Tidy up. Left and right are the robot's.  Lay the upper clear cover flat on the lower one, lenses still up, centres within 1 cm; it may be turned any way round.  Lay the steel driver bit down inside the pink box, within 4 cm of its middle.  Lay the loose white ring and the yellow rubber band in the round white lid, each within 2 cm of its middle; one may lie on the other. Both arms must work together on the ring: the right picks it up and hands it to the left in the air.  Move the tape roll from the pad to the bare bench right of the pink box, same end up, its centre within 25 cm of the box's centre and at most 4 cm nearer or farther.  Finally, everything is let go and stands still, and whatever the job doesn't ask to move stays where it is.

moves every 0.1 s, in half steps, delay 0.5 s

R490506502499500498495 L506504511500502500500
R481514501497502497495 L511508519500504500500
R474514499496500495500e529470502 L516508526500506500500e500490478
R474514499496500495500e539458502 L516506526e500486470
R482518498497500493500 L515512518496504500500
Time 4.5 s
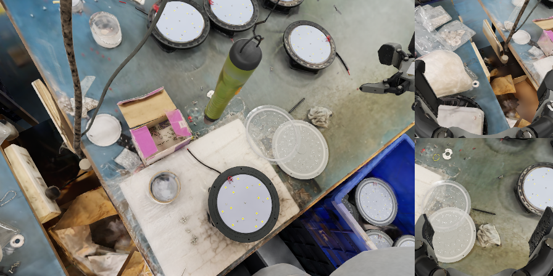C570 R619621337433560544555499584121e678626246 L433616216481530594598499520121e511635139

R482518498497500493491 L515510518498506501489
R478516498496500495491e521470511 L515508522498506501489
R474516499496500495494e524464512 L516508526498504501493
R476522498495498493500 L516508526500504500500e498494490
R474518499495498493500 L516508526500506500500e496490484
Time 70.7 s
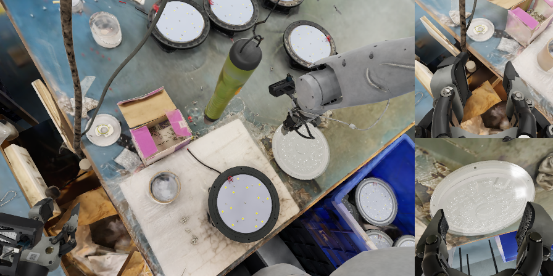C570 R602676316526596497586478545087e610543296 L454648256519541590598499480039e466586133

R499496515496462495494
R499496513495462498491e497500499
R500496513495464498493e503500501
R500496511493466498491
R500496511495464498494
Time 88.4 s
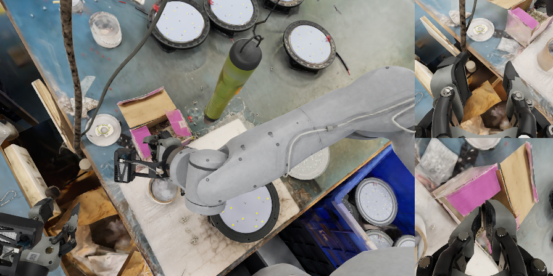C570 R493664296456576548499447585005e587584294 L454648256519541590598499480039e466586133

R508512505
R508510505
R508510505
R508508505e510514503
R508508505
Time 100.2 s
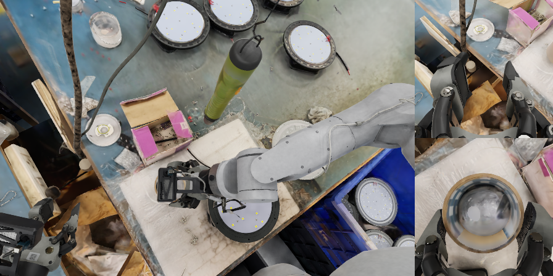C570 R506671268436577499499500600090e617606299 L454648256519541590598499480039e466586133

hold
R511494502500504500500
R522490500500506500500
R527488498500506500500
R528488500500508500500
R520494501
R520494501500504500500
R524492502500506500500
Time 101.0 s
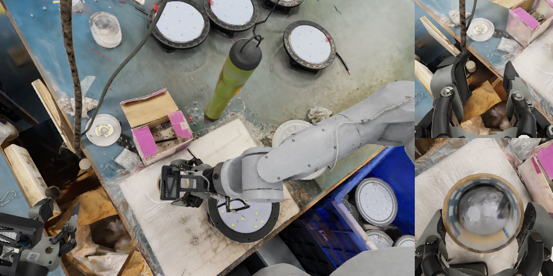C570 R508669269436576501501500600090e619605300 L454648256519541590598499480039e466586133

R530492501500506500500
R530492501500506500500
R530494501500506500500
R530494501500506500500
R524496502500506500500
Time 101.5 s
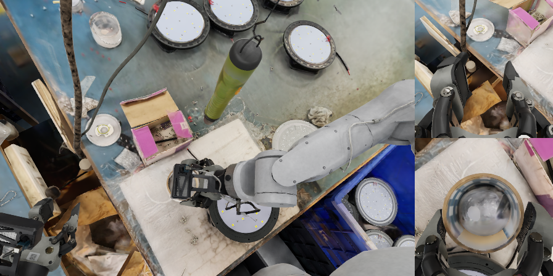C570 R514666269436576504506500600090e624604301 L454648256519541590598499480039e466586133

R523496504500506500500
R526498507499506498500e528510494
R529498510499506498500e533510492
R529496508498506501500
R529496510500506500500
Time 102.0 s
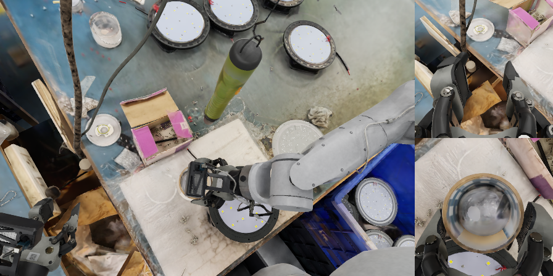C570 R521664270436576508512500599090e630603301 L454648256519541590598499480039e466586133

R528496511500508500500
R528496511500508500500
R526498512500506500500
R525500516500506500500e534508489
R526500518500506500500e536510487
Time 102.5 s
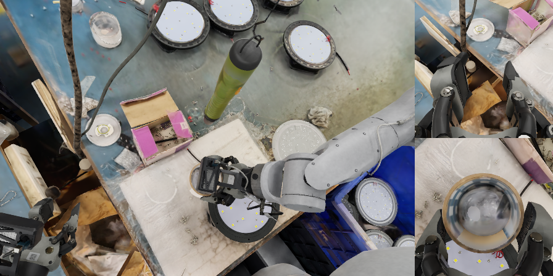C570 R527663272437577511518500598090e636604301 L454648256519541590598499480039e466586133

R527502515500506500500
R525502516500506500500
R525500516500506500500
R526500518500506500500
R520500514
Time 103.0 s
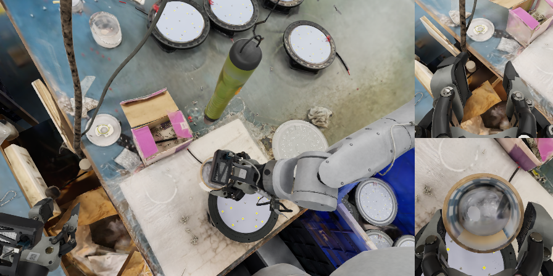C570 R533662276437576516524500597090e643604299 L454648256519541590598499480039e466586133

R518502515500504500500
R519502516500506500500e527506486
R524502519500506500500e530506484
R523502517498506501500
R524502519498506501500
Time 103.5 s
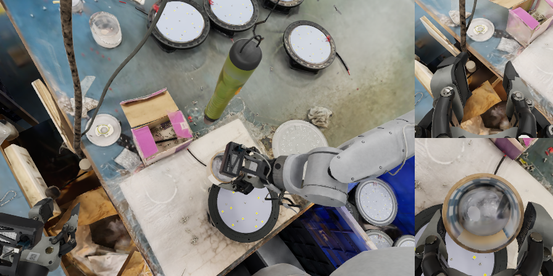C570 R539662280438576519529500596090e651603298 L454648256519541590598499480039e466586133

R524502519499506498500
R524502519499506498500
R515502511
R510502515500504500500
R508504521500506500500
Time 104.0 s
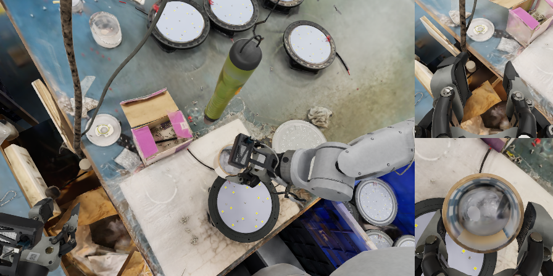C570 R544662285439576522533500594090e657603295 L454648256519541590598499480039e466586133

R511504528500508500500
R511506530500508500500e515506488
R511506530500506500500e515506488
R512508527500506500500
R510506520
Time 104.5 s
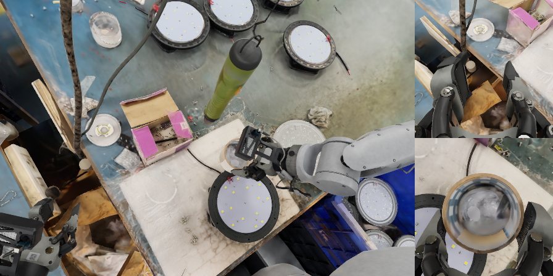C570 R548662289440577524538500593090e661601294 L454648256519541590598499480039e466586133

R503506520500506500500
R499506526500506500500
R496506529500506500500
R494506530500506500500
R492506529500506500500
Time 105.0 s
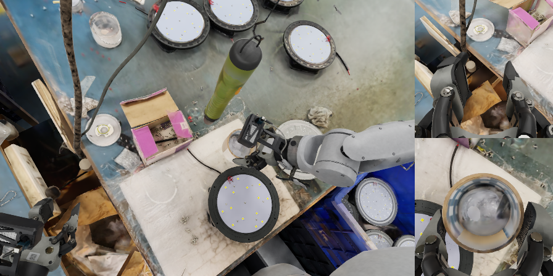C570 R551663296442576528543500590090e664601292 L454648256519541590598499480039e466586133

R493506528500506500500
R493504528500506500500
R495502521
R493502520500504500500
R491506522500504500500e492516496
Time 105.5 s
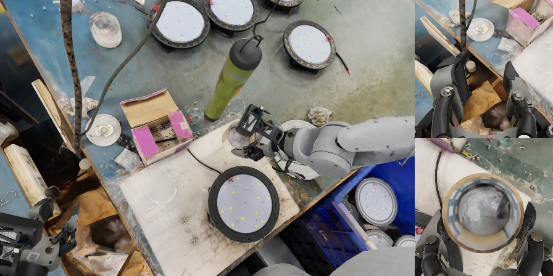C570 R551664302444577531548500588090e663602292 L454648256519541590598499480039e466586133

R491506527501506502500e490518497
R492510524500506500500
R493510526500506500500
R490506529
R490506529500506500500
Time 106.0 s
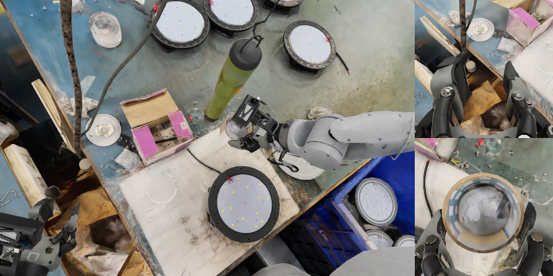C570 R549665309445577533552500585090e661603293 L454648256519541590598499480039e466586133

R493504520
R491504516
R489508521500502500500
R486508525500504500500
R484508525
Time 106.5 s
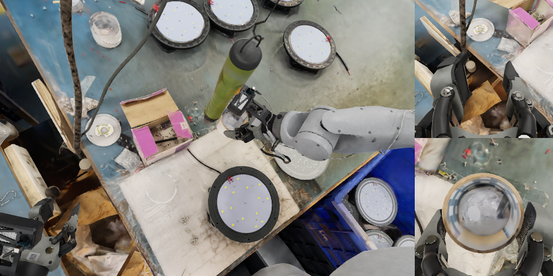C570 R548667315447576536556500583090e659605293 L454648256519541590598499480039e466586133

R484508525500504500500
R485508527e482518498
R487506516e488516496
R487510511
R484514515498500501500
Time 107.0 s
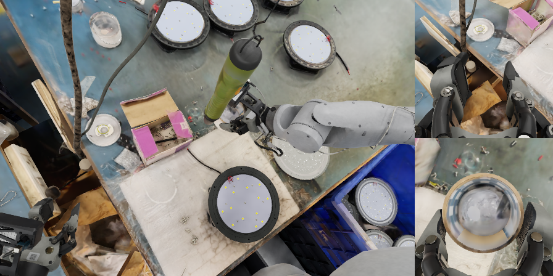C570 R545669321448577538559500581090e655607294 L454648256519541590598499480039e466586133

R482514520
R480512520
R481510518
R482508515501502502500
R488504509
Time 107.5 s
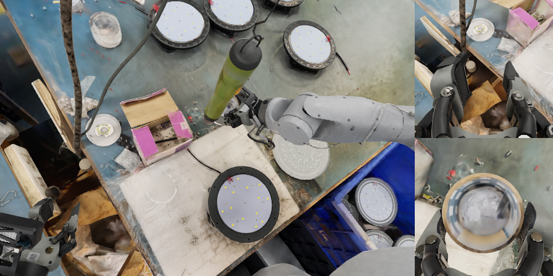C570 R542671326449577539560500580090e651609294 L454648256519541590598499480039e466586133

R489506506
R488510509
R486510509
R488508509
R490508508
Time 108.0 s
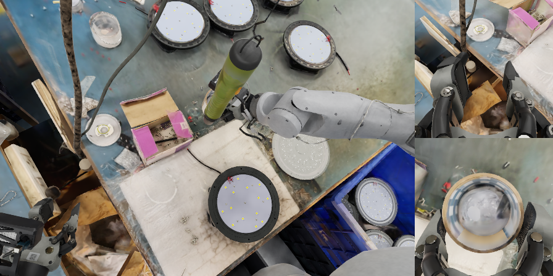C570 R538674330449577539561500579090e647611295 L454648256519541590598499480039e466586133

R490508508
R491508505
R491506505
R493506505
R493508505
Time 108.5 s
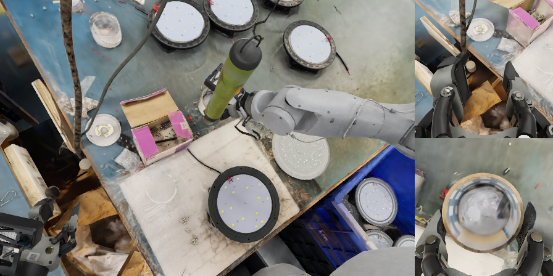C570 R536676333449576539561501579090e644612295 L454648256519541590598499480039e466586133

R494508502
R496510501
R496510501
R496512501
R496512500
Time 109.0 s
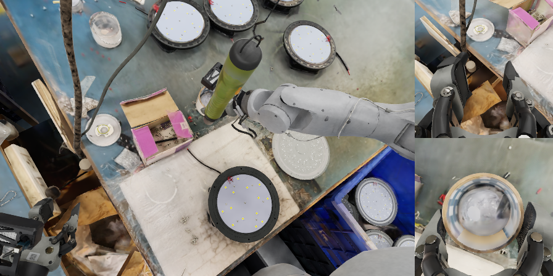C570 R534677334449576539561501579090e642613295 L454648256519541590598499480039e466586133

R497512499
R499514498
R501510497
R500506496
hold
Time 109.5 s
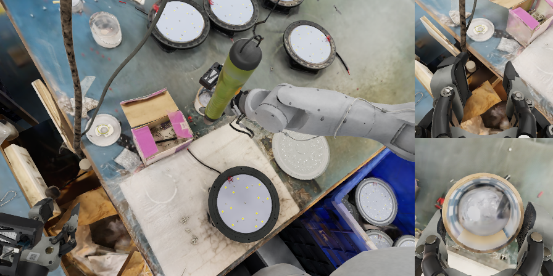C570 R533679335449576540562500579090e641614295 L454648256519541590598499480039e466586133

hold
R499502498500498500531
R499502498500498500531
R500502500499500498522
R500502500501500497505
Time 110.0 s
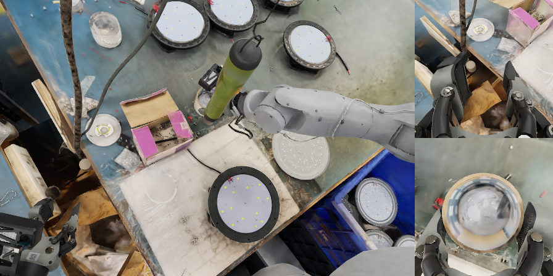C570 R533681335449576539562500579090e640614294 L454648256519541590598499480039e466586133

hold
hold
hold
hold
hold
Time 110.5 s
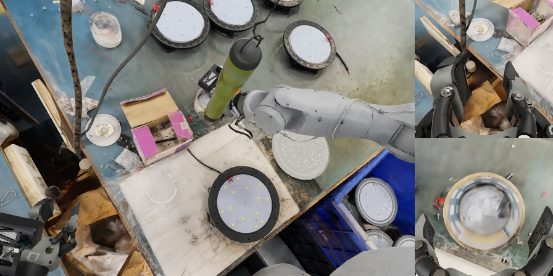C570 R533681335449577539561500579120e640614294 L454648256519541590598499480039e466586133

R507490497
R513480495
R515474494
R515474494
R515474494
R516472496
R516472496
R514476497
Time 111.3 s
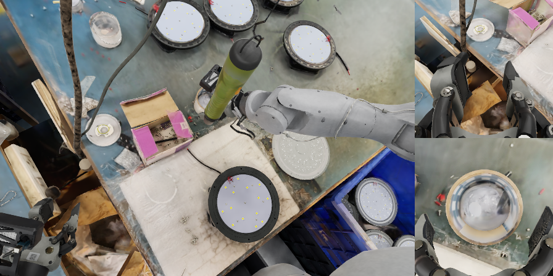C570 R534679334449577539561499579120e642613295 L454648256519541590598499480039e466586133

R513478495
R513476495
R515472494
R516472496
R514476497
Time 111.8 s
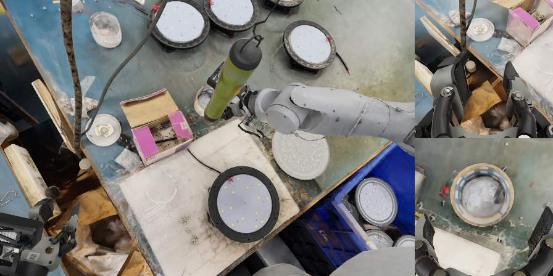C570 R538673332449577539561499579120e646611295 L454648256519541590598499480039e466586133

R514478497
R515476494
R516474496
R508484499
R503492501e506506493
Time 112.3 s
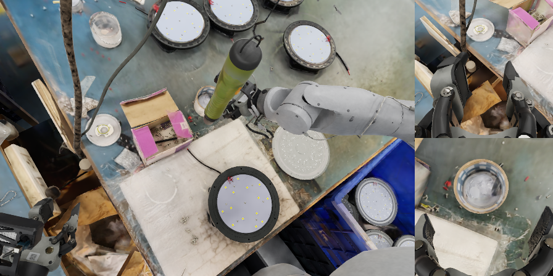C570 R541667331449577539561499579120e650608295 L454648256519541590598499480039e466586133

Re502508495
R499502496
R500502496
hold
hold
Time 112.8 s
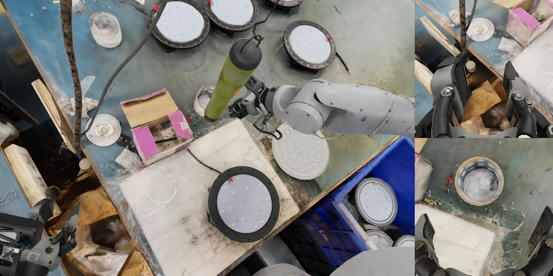C570 R544662330449577540561499579120e653606295 L454648256519541590598499480039e466586133

hold
hold
hold
hold
hold
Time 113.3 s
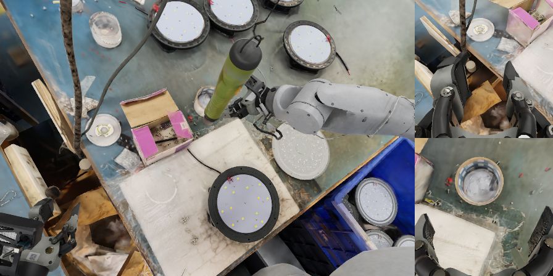C570 R544662330449577540561499579120e653607295 L454648256519541590598499480039e466586133

hold
hold
hold
hold
hold
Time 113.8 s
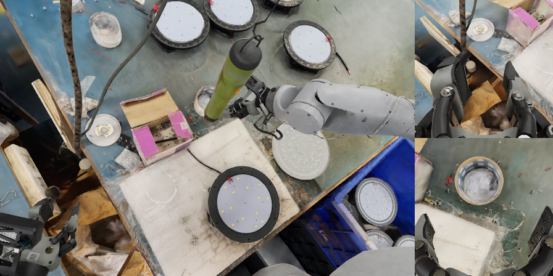C570 R544662330449577540561500579120e653607295 L454648256519541590598499480039e466586133

hold
hold
hold
hold
hold
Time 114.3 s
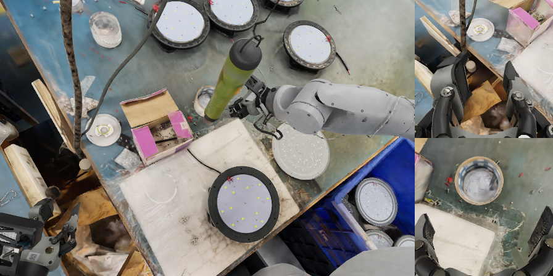C570 R544662330449577539561500579120e653607295 L454648256519541590598499480039e466586133

done
